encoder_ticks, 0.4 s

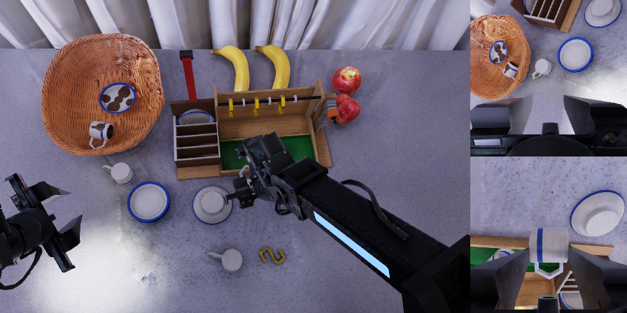R joints 26 114 73 -30 0 14, 387 -56 90, 30 18 -94, -23 97 11, 44. L joints 15 81 55 -35 21 -100, 342 287 202, 53 -20 -82, -81 -40 -43, 43. Camera 156 18 804, 40 -5 -92, -9 -100 1
2343,3342,2884,1712,2046,2202,44,2221,2972,2676,1652,2282,911,43

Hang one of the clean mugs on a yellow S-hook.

2344,3378,2698,2339,2113,2088,0,2221,2972,2676,1652,2282,911,43
